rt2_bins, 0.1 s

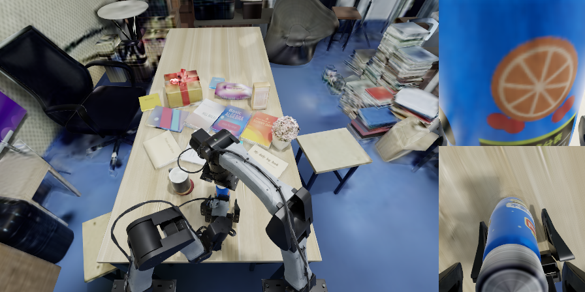R 304 -14 201, 14 -6 -99, -38 -93 0, 74. L 300 -16 68, 95 -17 -25, -18 -98 1, 98. Camera -83 -16 877, 63 1 -78, 0 -100 -2

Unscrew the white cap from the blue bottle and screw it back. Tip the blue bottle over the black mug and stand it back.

0 128 128 128 128 128 128 63 128 128 128 128 128 128 0
